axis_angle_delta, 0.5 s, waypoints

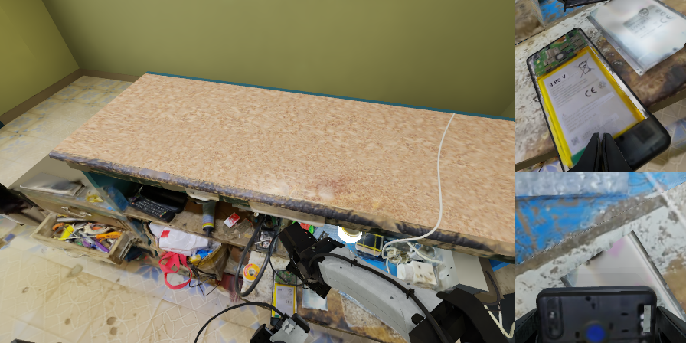R 320 -188 27, 18 -22 -96, -82 -58 -2, 72. L 237 -77 2, 65 -53 -55, -74 -62 -28, 3. Camera 128 22 733, 65 -18 -74, -27 -96 0

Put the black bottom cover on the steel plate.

right position: -1.0 -0.8 -2.5; rotation: -0.34 0.73 -0.59 2.8; gripper: 7.0
left position: -0.1 -0.3 3.0; rotation: -0.67 -0.02 0.74 11.5; gripper: 0.3
